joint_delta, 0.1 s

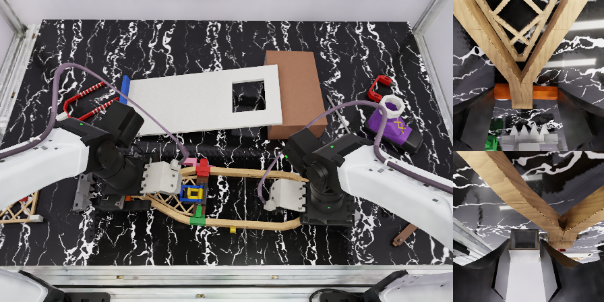R joints 30 88 47 -58 10 -53, 183 -265 43, -3 -23 -97, 99 -11 -1, 32. L joints -25 93 52 -44 13 69, 241 193 21, -2 -23 -97, -100 7 0, 71. Camera -10 -11 724, 45 -1 -89, 0 -100 1

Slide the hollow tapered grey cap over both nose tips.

R497502501503494494487 L500500500500500500484
